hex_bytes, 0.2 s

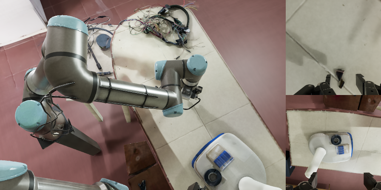R 195 715 -75, 42 87 25, -55 2 84, 87. L 203 1101 387, 0 100 0, -94 0 33, 51. Camera 1149, 0 95 32, 100 0 0

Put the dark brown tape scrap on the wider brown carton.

8008008008008008000078057F28948008008006A6
